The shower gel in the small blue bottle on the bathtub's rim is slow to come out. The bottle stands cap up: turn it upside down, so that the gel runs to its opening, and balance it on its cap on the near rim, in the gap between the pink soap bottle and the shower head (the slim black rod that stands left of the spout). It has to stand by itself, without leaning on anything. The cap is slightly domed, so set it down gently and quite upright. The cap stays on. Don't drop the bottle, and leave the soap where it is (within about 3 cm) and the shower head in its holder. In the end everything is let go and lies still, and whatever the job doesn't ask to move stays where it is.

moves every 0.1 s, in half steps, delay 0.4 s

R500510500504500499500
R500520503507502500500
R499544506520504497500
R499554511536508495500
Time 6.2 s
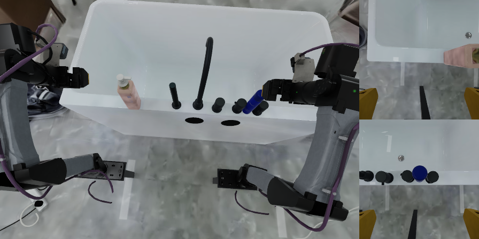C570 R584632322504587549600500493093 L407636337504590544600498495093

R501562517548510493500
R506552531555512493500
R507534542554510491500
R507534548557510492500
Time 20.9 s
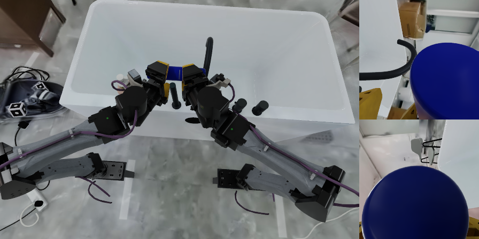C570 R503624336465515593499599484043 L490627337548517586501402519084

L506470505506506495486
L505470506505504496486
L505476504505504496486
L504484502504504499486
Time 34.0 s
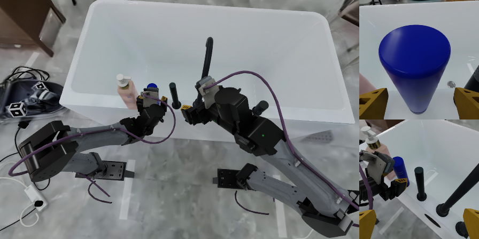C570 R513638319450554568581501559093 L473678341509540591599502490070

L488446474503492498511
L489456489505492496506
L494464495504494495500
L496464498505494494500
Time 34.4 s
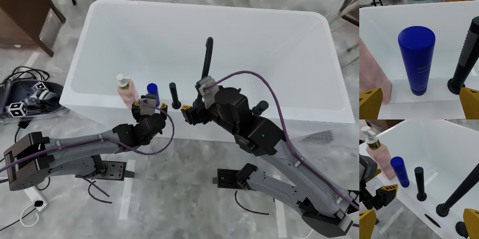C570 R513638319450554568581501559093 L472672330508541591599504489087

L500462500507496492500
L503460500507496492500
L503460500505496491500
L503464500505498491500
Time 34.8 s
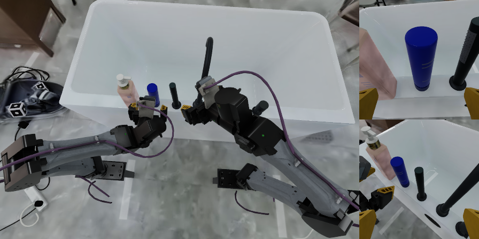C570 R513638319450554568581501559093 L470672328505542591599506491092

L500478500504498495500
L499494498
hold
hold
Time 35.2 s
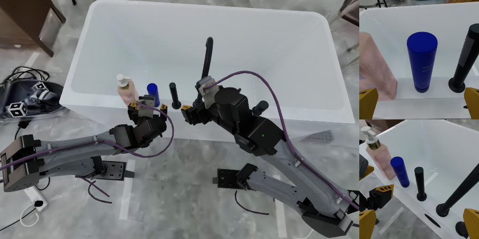C570 R513638319450554568581501559093 L471668329506540592600503493092

hold
hold
hold
hold
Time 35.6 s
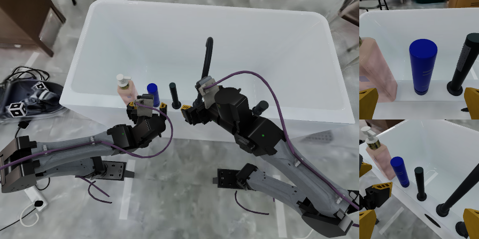C570 R513638319450554568581501559093 L470667328505539592600503493092

hold
hold
hold
hold
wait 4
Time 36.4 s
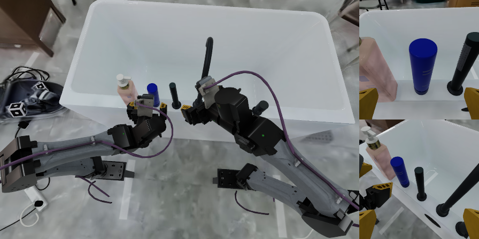C570 R513638319450554568581501559093 L470667328505539592600503493092

done
